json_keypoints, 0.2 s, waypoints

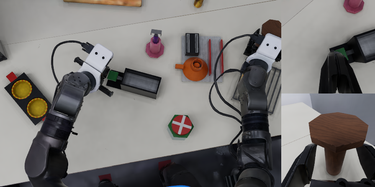R 411 -387 70, 77 -58 -25, -60 -80 0, 55. L 405 63 67, 46 -46 -76, -71 -70 -1, 0. Camera 77 36 958, 26 -5 -96, -20 -98 0
{"right": {"points": [318.4, -317.2, 99.9, 433.8, -356.9, 69.7, 388.8, -416.8, 69.5]}, "left": {"points": [349.8, 117.8, 158.9, 397.4, 55.9, 67.2, 411.6, 69.9, 67.3]}}

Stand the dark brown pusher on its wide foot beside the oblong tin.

{"right": {"points": [319.4, -317.4, 100.0, 423.1, -372.4, 69.0, 400.8, -402.0, 69.1]}, "left": {"points": [350.5, 118.8, 158.7, 397.2, 56.5, 66.8, 411.5, 70.5, 66.8]}}
